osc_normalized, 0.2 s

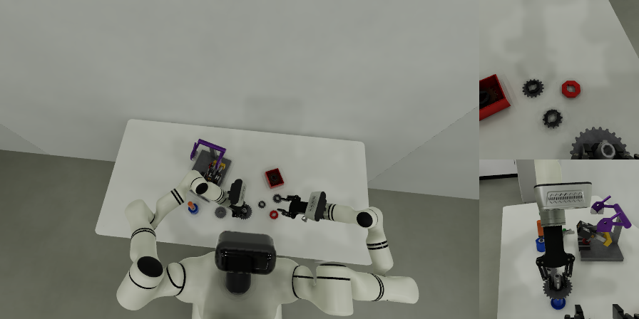R 270 -168 214, 26 72 -64, 94 -33 0, 39. L 270 -17 89, -10 -53 -84, -98 19 0, 28. Camera 19 3 1282, 38 0 -92, 3 -100 1

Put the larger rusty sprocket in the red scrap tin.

[0.000, 0.000, 0.000, 0.000, 0.000, 0.000, -0.35, 0.001, 0.002, -0.025, 0.000, 0.000, 0.000, 1.00]
